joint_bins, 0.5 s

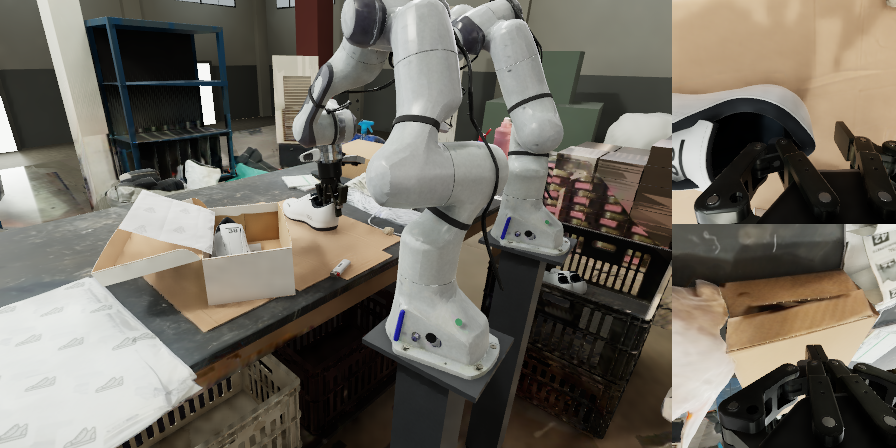R joints 25 24 -57 -122 75 139 -75, 586 -579 184, 53 11 -84, 13 97 20, 2. L joints -35 25 5 -117 -5 131 -107, 470 24 74, -16 6 -99, -97 19 17, 46. Camera -290 937 540, 58 -71 -39, -77 -64 1

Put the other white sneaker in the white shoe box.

128 128 128 128 128 128 128 5 127 128 129 128 127 128 129 131
